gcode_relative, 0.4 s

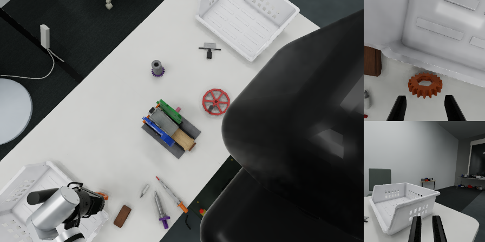R 52 -466 164, 71 -67 21, -69 -72 8, 17. L 333 405 84, -6 -3 -100, 94 34 -7, 52. Camera 170 86 932, 13 -14 -98, -75 -66 0

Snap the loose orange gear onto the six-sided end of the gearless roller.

T1 G91 G1 X-34.9 Y35.8 Z-7.2 A-3.9 B8.0 C10.9 S16.4
T2 G91 G1 X0.0 Y0.0 Z0.0 A0.0 B0.0 C0.0 S52.1
